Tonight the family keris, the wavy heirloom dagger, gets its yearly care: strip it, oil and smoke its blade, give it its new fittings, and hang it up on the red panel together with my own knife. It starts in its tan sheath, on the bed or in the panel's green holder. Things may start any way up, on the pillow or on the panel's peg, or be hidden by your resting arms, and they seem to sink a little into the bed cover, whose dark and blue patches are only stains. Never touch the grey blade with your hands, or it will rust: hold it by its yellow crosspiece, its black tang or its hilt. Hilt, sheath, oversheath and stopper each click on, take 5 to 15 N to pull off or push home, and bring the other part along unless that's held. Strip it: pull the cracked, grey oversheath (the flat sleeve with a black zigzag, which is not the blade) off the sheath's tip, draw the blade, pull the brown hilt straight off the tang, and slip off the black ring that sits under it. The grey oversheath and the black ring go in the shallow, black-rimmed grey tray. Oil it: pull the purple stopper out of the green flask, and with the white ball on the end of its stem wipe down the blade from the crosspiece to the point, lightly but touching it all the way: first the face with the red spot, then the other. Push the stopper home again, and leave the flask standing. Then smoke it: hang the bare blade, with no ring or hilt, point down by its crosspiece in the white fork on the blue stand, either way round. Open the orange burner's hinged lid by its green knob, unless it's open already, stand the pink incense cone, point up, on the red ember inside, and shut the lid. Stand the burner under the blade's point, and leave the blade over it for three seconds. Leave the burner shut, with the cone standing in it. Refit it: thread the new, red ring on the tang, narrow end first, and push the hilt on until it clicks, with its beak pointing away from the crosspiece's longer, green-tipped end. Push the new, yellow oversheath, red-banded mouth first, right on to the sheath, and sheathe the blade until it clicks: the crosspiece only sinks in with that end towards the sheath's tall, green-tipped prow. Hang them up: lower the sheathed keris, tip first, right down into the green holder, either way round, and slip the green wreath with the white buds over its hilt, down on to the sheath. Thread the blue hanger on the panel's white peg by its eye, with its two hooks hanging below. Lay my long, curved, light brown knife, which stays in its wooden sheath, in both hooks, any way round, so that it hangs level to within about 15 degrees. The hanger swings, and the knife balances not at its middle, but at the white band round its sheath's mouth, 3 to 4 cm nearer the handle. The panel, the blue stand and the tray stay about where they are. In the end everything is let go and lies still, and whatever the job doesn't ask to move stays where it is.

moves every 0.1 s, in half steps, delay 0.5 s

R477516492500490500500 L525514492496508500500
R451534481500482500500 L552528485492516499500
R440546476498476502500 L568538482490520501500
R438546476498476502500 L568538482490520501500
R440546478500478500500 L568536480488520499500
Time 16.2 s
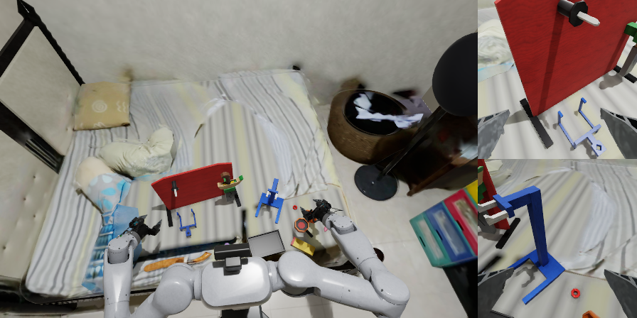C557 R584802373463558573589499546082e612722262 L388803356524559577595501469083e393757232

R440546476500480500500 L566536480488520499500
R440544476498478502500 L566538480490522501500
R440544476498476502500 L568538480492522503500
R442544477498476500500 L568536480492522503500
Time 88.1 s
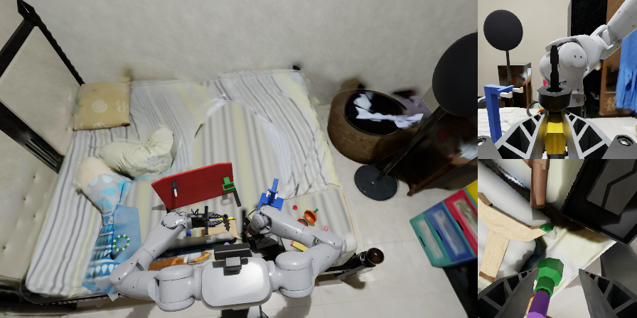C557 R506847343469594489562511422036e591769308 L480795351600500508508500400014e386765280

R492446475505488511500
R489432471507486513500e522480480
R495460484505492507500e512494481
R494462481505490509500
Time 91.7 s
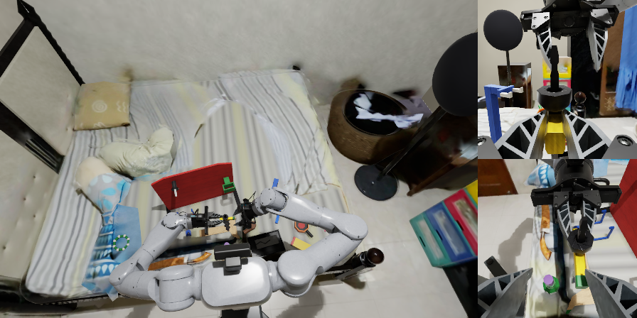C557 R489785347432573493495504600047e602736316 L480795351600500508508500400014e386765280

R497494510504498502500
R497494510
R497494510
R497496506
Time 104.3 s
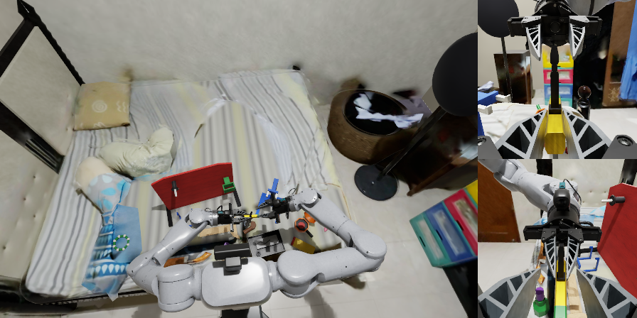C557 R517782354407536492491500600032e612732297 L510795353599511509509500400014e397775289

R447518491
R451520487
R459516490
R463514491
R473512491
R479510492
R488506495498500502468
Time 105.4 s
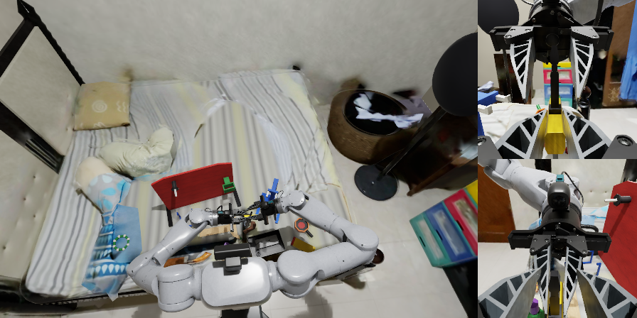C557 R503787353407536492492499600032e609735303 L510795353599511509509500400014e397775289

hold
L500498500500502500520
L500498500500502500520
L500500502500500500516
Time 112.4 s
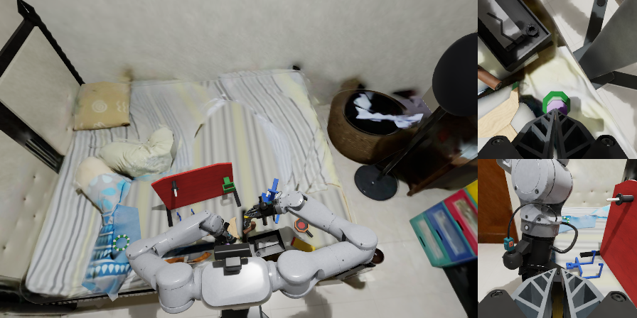C557 R502788353407536492491500600003e609736304 L478837333528595487457500410000e395766302

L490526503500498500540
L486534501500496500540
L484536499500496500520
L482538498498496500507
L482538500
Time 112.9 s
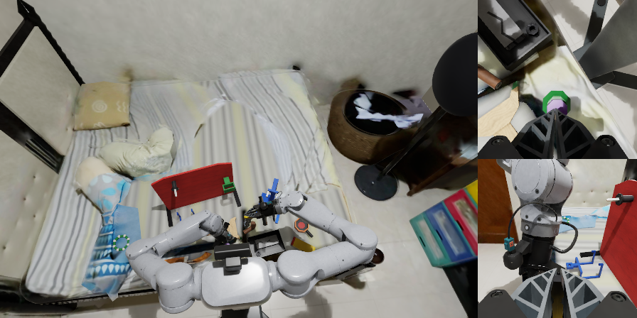C557 R502788353407536492491500600003e609736304 L478839333528595488458501409019e395766301

L486524499
L492508497
L502526496
L511550493
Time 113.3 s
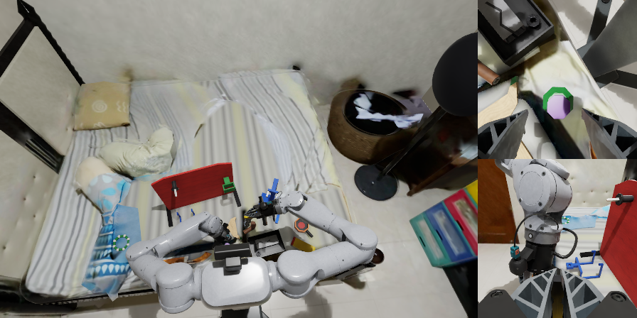C557 R502788353407536492491500600003e609736304 L476845334529595488460501409049e395767300

L515554485
L515546487
L511532493
L509524493
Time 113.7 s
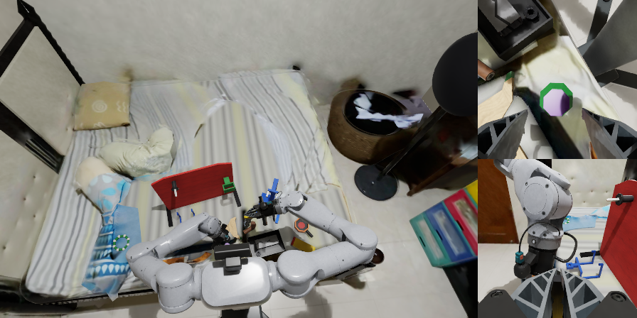C557 R502788353407536492491500600003e609736304 L475849335529595489461501408049e396769299

L504512496500500500460
L502506496500500500460
L500500498500500500463
L500500498500500500472
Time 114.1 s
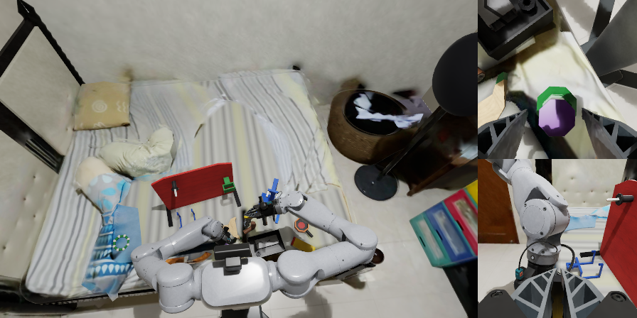C557 R502788353407536492491500600003e609736304 L477858333529595488461500408049e399772299

L500500498500500500472
L500500498500500500472
L500480498
L500458498
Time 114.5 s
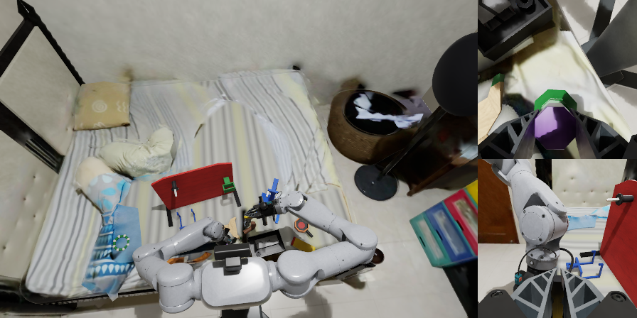C557 R502788353407536492491500600003e609736304 L478859333529595488461501408028e400773299

L498436504
L495426508
L497416508
L497410508
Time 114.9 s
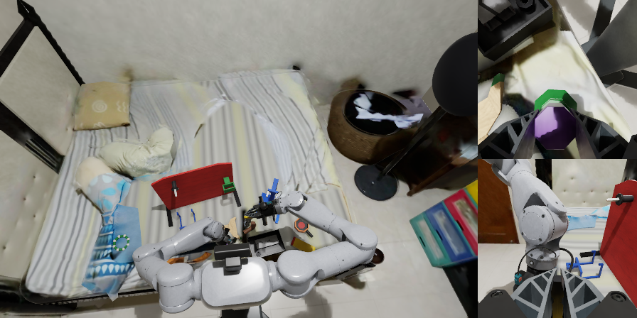C557 R502788353407536492491500600003e609736304 L478857331528595488460500408028e399771299

L497442508
L497480510
L496498504
L496498502
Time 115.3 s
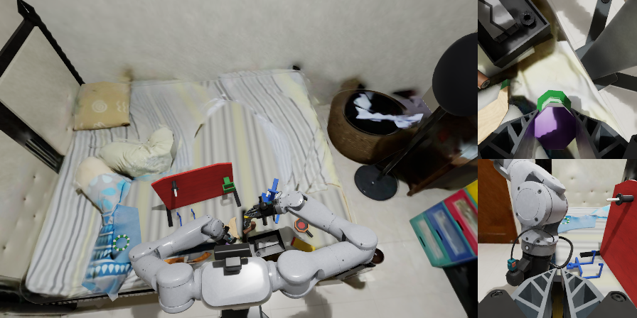C557 R502788353407536492491500600003e609736304 L478845331528595487460500408028e396769300

L496498502
L496500502
L496500504
L496500504
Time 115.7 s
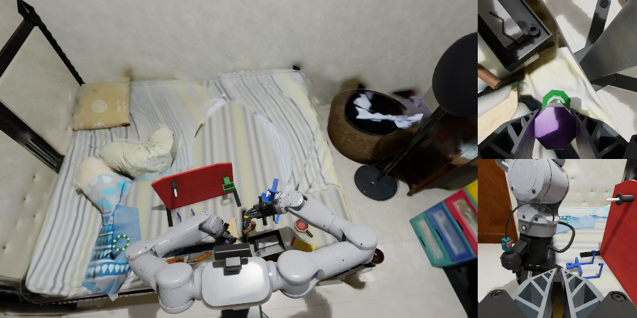C557 R502788353407536492491500600003e609736304 L478837332529595488460501408028e394765300

L496500502
hold
L496500502
L498498502
L498498502
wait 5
L499486512495496484490
L498472522491494469490
L489468533491490467490
L491468531491490465490
L493470528491490465490
L492474525491490465490
L492472525491490465490
L491472527491490465490
L493472528491490465490
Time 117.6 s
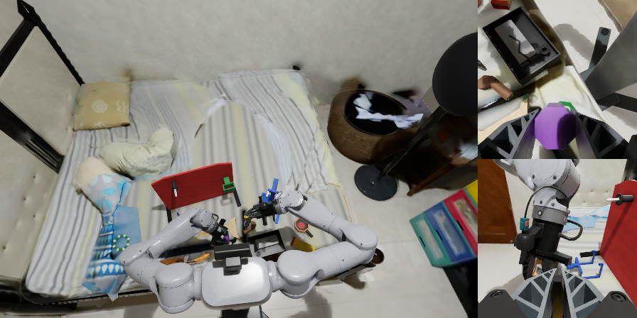C557 R502788353407536492491500600003e609736304 L479830337552584484464504407028e390764295

L494472526489492465490
L494472526489492465490
L497470528489492465490
L500470526489492465490
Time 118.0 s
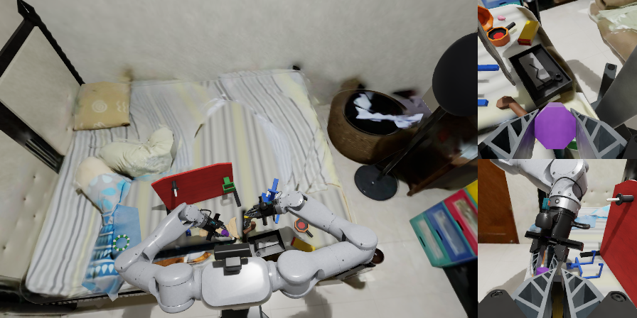C557 R502788353407536492491500600003e609736304 L479823342573566483471506404028e389764292

L500470526491492463490
L500472524491492463490
L500474524489492463490
L500472524489492463490
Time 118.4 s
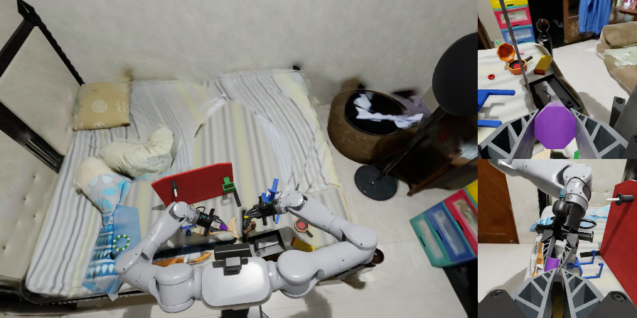C557 R502788353407536492491500600003e609736304 L477815348590541483479505402028e390766291

L500470526489492463490
L504470526489492463490
L506472525489492463490e529520517
L519486516494494477490e519510514
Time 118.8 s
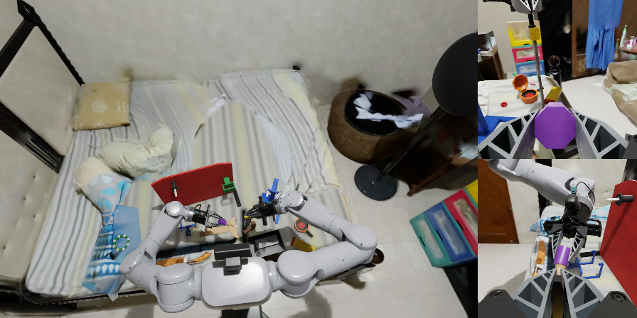C557 R502788353407536492491500600003e609736304 L476808352597518485485504401028e393770292

L530502505497498494490
L530498501498500496490
L526498498
L522500500498500496490
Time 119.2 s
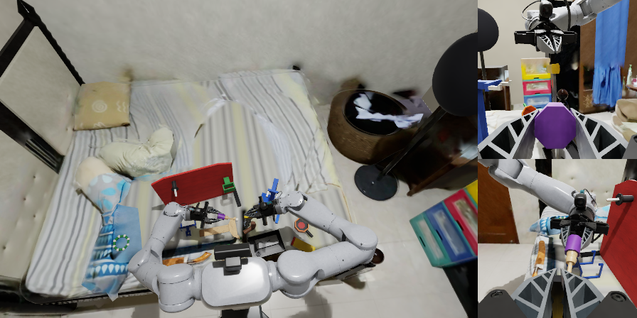C557 R502788353407536492491500600003e609736304 L476801357599490491491500400028e398774294

L520502500
L518502500e499492512
L516502497e497490514
L512504497500502500490
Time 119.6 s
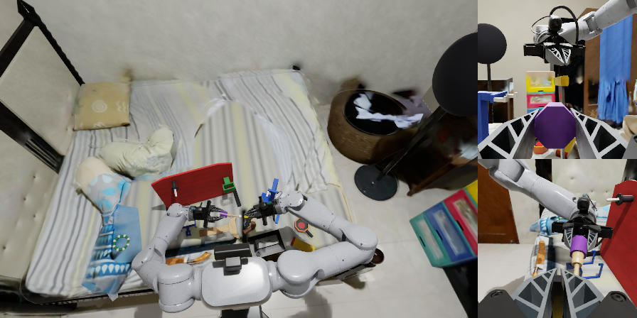C557 R502788353407536492491500600003e609736304 L480800359599486493493499400028e401776296

L510502499
L508502499
L506500499
L504500498
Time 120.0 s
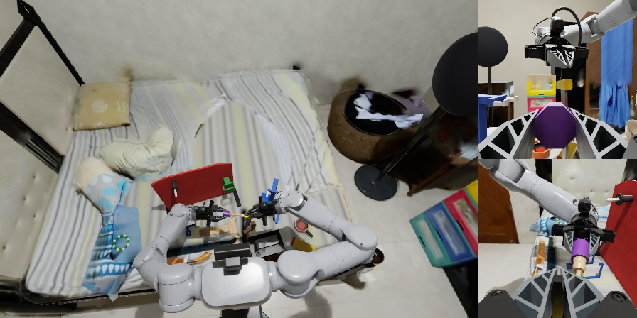C557 R502788353407536492491500600003e609736304 L484800359599485493492499400028e401776297

L504500498
L504502500
L504502500
L504500498
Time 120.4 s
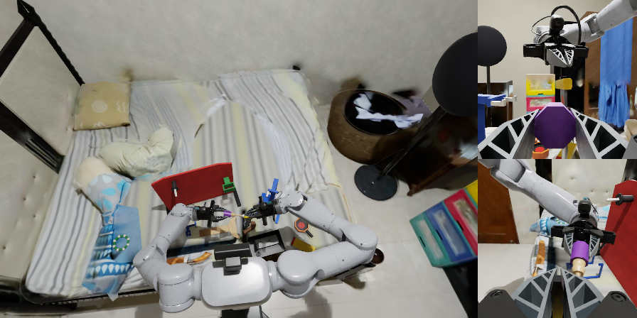C557 R502788353407536492491500600003e609736304 L484800359598484493492499400028e401775297

L504500498
hold
hold
hold
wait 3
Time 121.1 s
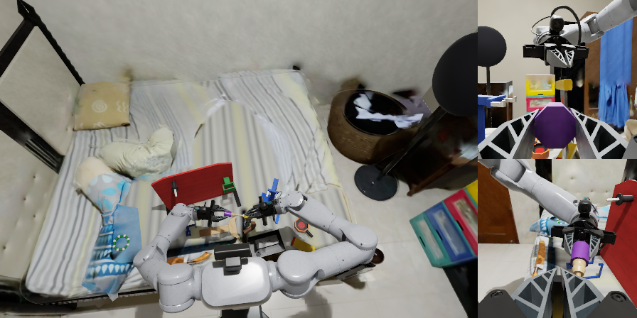C557 R502788353407536492491500600003e609736304 L485800359598484493493499400028e402776297

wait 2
L522490496500498498490
L543482494498496496490
L538486481
L522496478
L505520484499500506490
L495540491499500512490
L493548491499500514490
L495550491501502512490
L495548493501502512490
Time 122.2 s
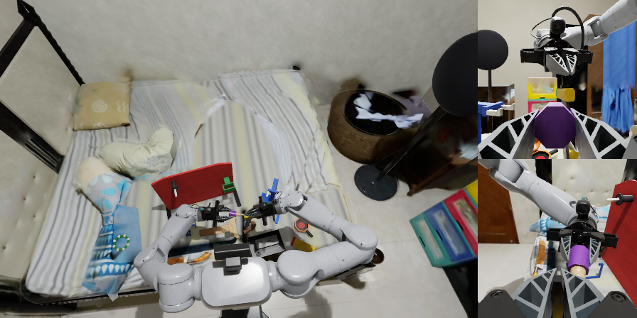C557 R502788353407536492491500600003e609736304 L492797357598482494494499400028e402776296

L497548494499502512490
L499546494499500512490
L499546494501500512490
L499544494501502512490
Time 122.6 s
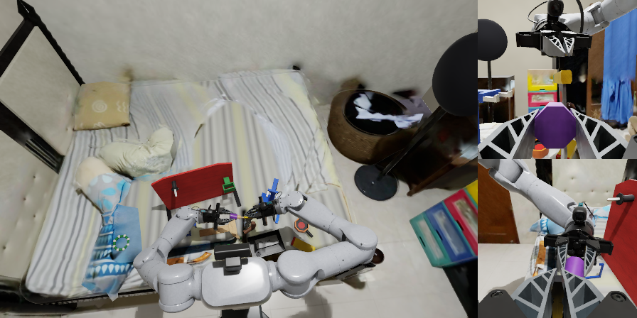C557 R502788352407536492491501600003e609736304 L491805356599490495495499400028e402776296

L497546494499502512490
L499546494501500512490
L499546494501500512490
L499544494499502512490
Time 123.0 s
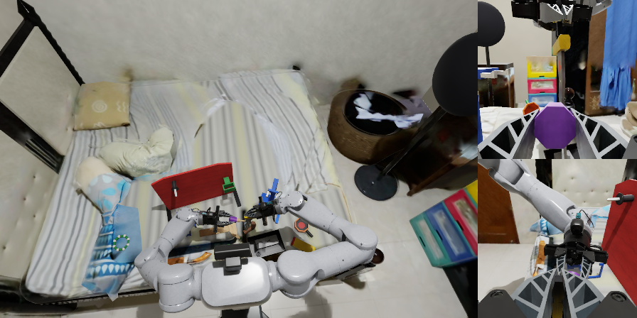C557 R502788352407536492491501600003e609736304 L491815355600499495495499400028e402777296

L497546494499502512490
L497546494501502512490
L499548494501500512490
L499546494499500512490
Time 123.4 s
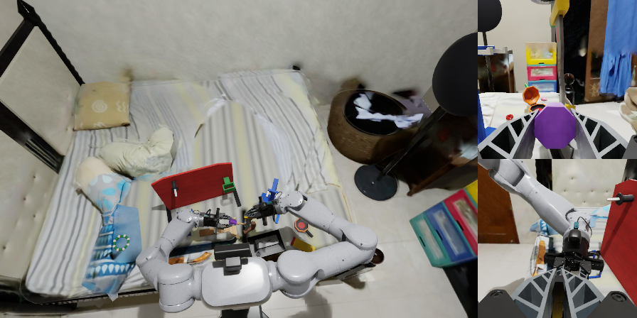C557 R502788352407536492491501600003e609736304 L490824355600507495495499400028e404777297

L499546492499502512490
L496532474501486508490
L496514461504470502490
L486510438500468502490
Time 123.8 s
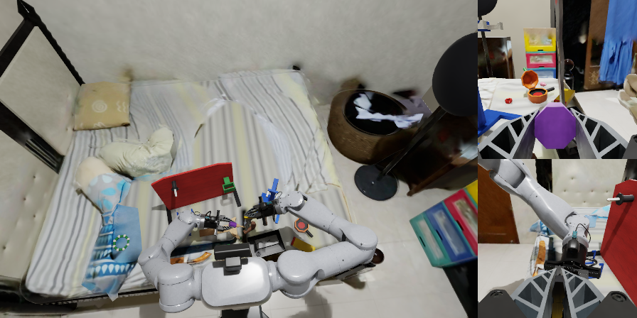C557 R502788352407536492491501600003e609736304 L489833354599516494494499400028e405778298

L485506442500466500490
L488478451503474492490
L490454455503484486490
L490420477504492478490
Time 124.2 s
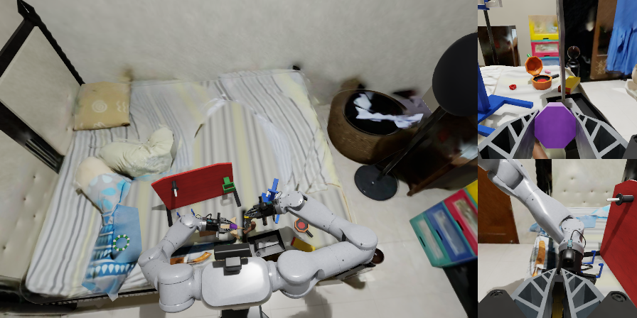C557 R502788353407536492491500600003e609736304 L489839350597521508508501400028e401777290

L489402489504498474490
L490394501509500473490
L490394503509500473490
L493396509509500473490e495494486
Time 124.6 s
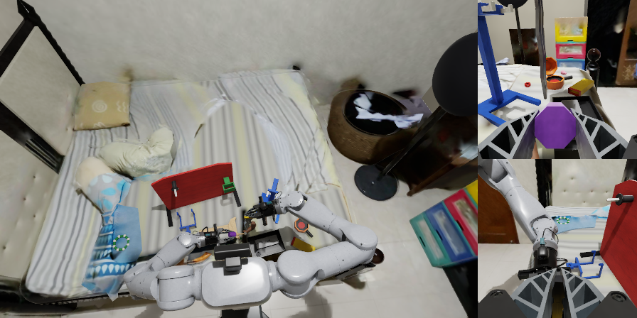C557 R502788353407536492491500600003e609736304 L488835342596516524524502403028e393774279

L493398515509502471490e501502488
L495438512506500482490
L500480504
hold
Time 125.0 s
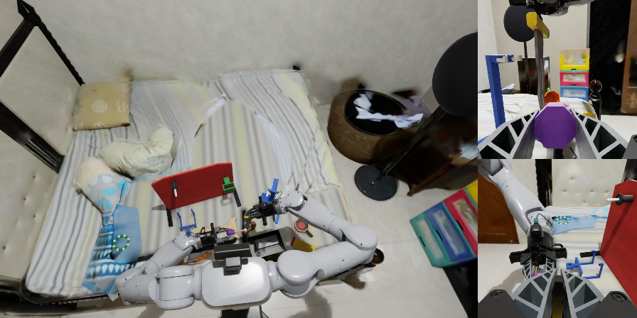C557 R502788353407536492491500600003e609736304 L487814342597495525525501403028e389770275

hold
hold
L518488506496500502490
L537476509494500503490
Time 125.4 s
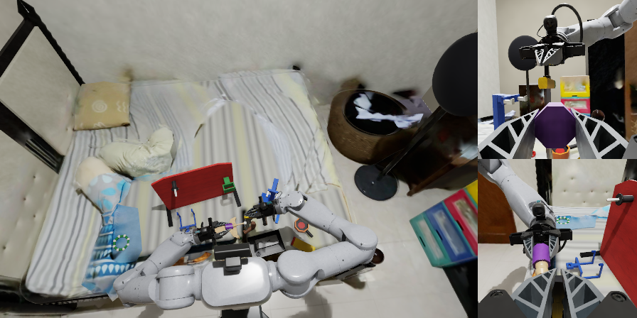C557 R502788353407536492491500600003e609736304 L486801344595482524525502403028e389770273

L533474513
L521484516498502500490
L507514513497502506490
L501534508497500510490
L497544506497500512490
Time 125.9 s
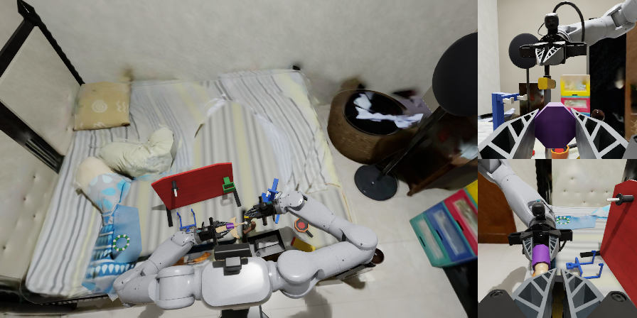C557 R502788353407536492491500600003e609736304 L490799345596484525525500403028e389770274

L497544506497500512490
L497544506497500512490
L497544506497498512490
L499544506497498512490
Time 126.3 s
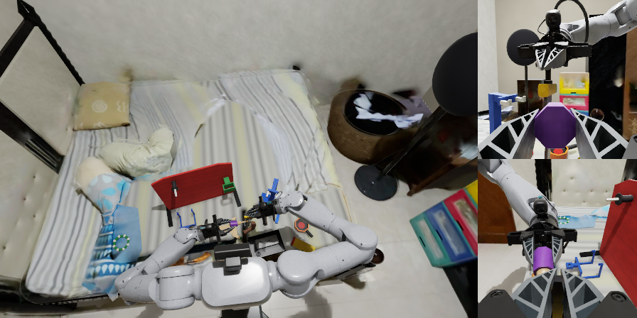C557 R502788353407536492492500600003e609736304 L492801346596489524524499403028e390771275

L497544506497500510490e512516499
L497544506497500510490e514516499
L497544506497498512490
L497544506497498512490
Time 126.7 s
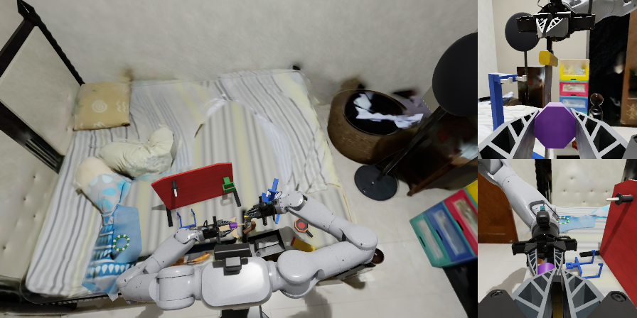C557 R502788353407536492492500600003e609736304 L491810347597497524524499403028e391772276

L497544506495500510490
L497544508497500510490
L497542508497500512490
L497544508497500512490
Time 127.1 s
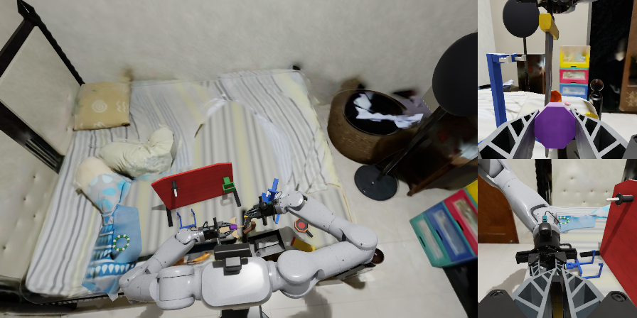C557 R502788353407536492491500600003e609736304 L490821347597507524524500403028e393774277

L499542508497500512490
L499544506497498512490
L499542506497498510490
R522502522500508498497 L472518495499500508490
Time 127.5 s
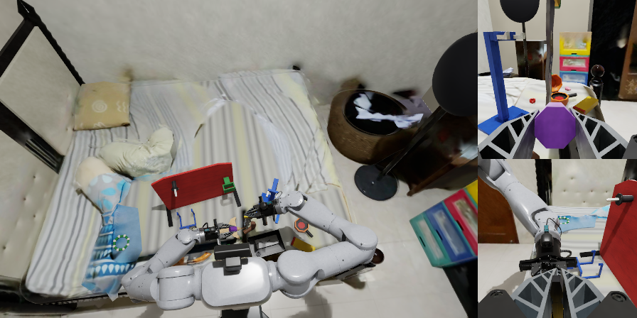C557 R502788353407536492491500600003e609736304 L490830348596516523524499403028e394776278

R544504546500518496497 L449494485501504508490
R551506553503520494497 L439488482501504508490e470472477
R551504553503522494497 L463494485501508514490e479478486
R553504557503524494497 L485500485500512522490
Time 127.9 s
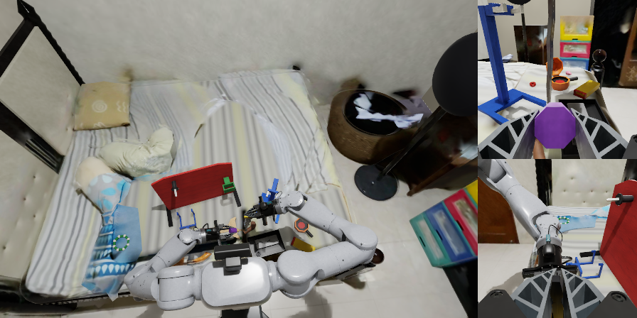C557 R502788353407536492491500600003e609735303 L489838349594523524525499403028e395776278

R551504553503522494497 L495496489502514520490
R551504553503522494497 L497496490504514520490
R555504557503524492497 L499502486504514524490
R551504553503522494497 L501498488502514522490
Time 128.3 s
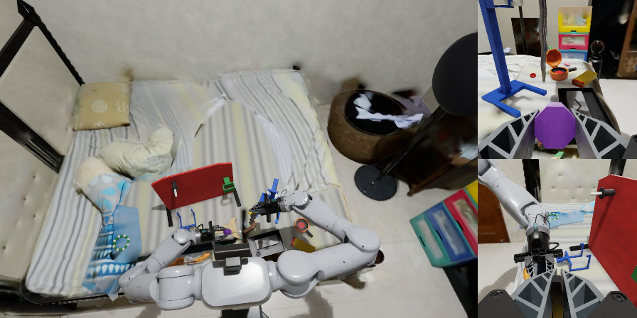C557 R510789360408538502503501600003e610734300 L480837346593530520521501402028e391772277

R551502553503520494497 L501498490502514522490
R551504553501520494497 L499500490502514522490
R548502549503518494497 L501498490502512518490
R531500533502512496497 L499498494503508512490
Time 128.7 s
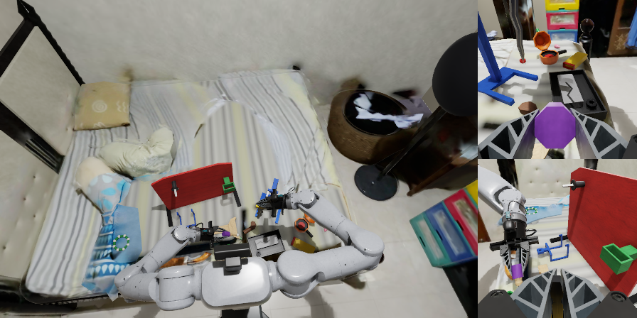C557 R520790370411542517518499598003e611732298 L480838343588545512511505401028e389769278

R516498518502506498497 L499498488502512518490
R507498509 L498502482501518530490
R505498507 L501498484503522532490
R503498506 L505496484505522531490
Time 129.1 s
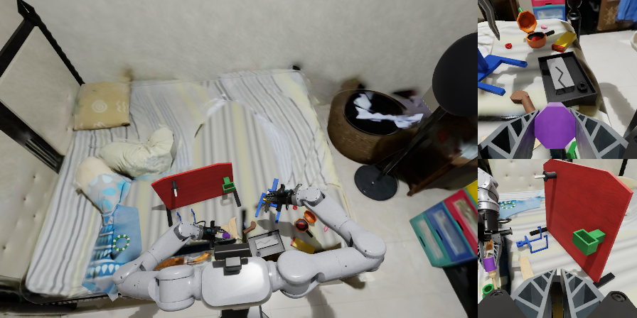C557 R529791379415545528530498595003e612731296 L480838341581558505501507400028e387767280

R503498506 L507496485503522530490
R504498504 L508496483503522532490
R504498504 L507496487503520528490e519512534
R504498504 L509496485504516522490e520512528
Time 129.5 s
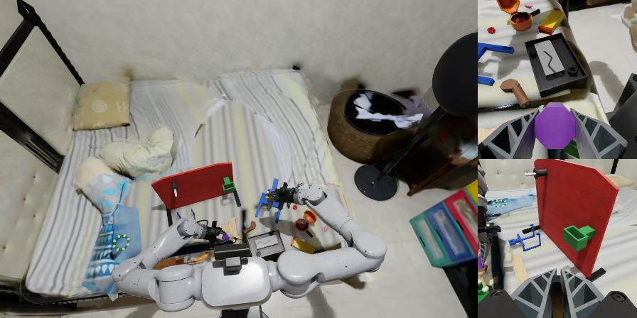C557 R530791381416546529532498595003e612731296 L478839338569572498489507401028e388766284

R504498504 L509496489502512518490
R504498504 L507496491501508510490
R502498504 L505498494501510510490
R502498504 L501500490500512518490
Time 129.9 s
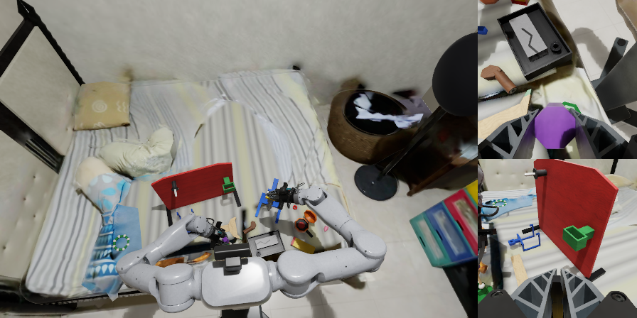C557 R531791381416546530532497595003e612731296 L478840335549587491474505404028e390766290

R502498504 L505498490502512520490
R502500504 L509498493503510512490
R502500504 L507498495500506504490
L502498496
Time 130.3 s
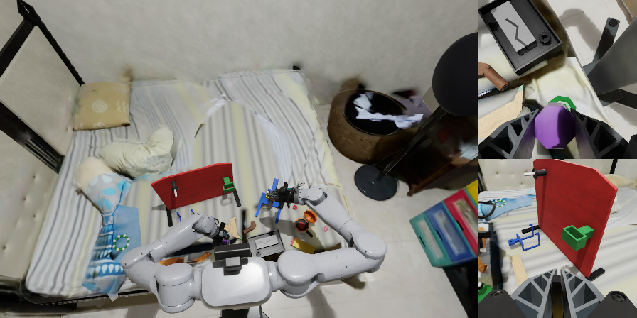C557 R531791381416546530532497595003e612731296 L478840333539592489467503406028e393767295

hold
hold
hold
hold
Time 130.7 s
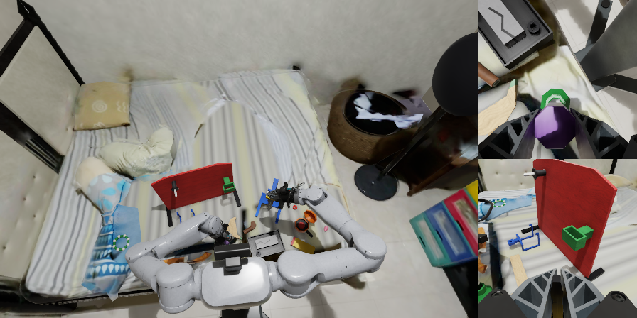C557 R531791381416546530532497595003e612731296 L478839332529595488461500408028e395767299

hold
R505498514494502501497 L504508500502502500490
R509498531490504503497 L506514501502504498490
R512498539494502503497 L504530500
R510500539 L500544498
R509508535 L500558496
R506512527 L500562496
R503512514 L500544496
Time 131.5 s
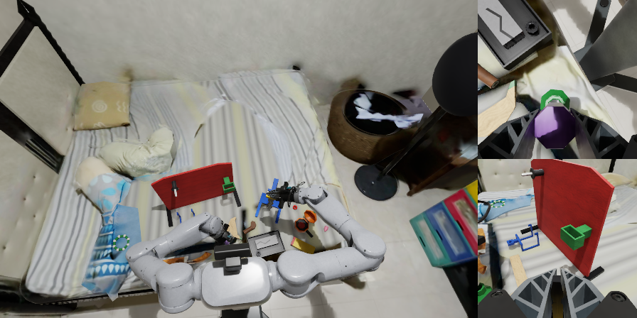C557 R532791384416546530534501594003e611732298 L479840332529595488460501409028e396768299

R500518504 L501536494
R496522498 L502534498
R498524496 L498534496
R498516498 L500522498
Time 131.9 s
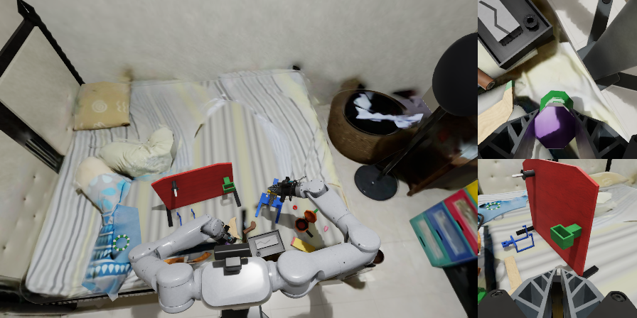C557 R534792391416545530534501594003e610734303 L479850332529595488459501409028e397770299

R500518498 L500514496
R498520498 L502512496
R498522496 L500510496
R498516496 L500508498
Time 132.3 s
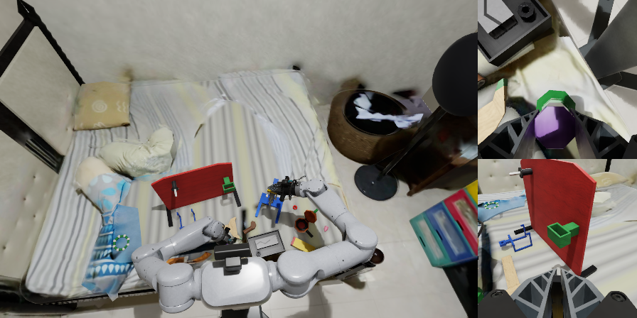C557 R534794392416545530534501594003e609735305 L479857332529595488459501409028e399773298

R500512498 L500508498
R500508498 L500510498
R500506498 L500512496
R500506498 L500514496
